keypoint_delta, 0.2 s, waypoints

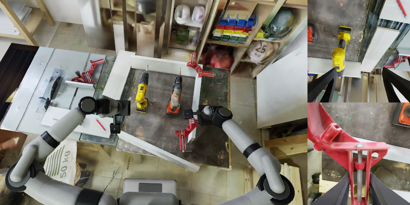R 248 939 344, -10 99 -1, -1 1 100, 29. L -145 861 380, 5 93 37, -100 4 2, 68. Camera 1172, 1 90 43, 100 -2 0

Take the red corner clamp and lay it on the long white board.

R474489510498500528499499471 L521491495499499506507500492
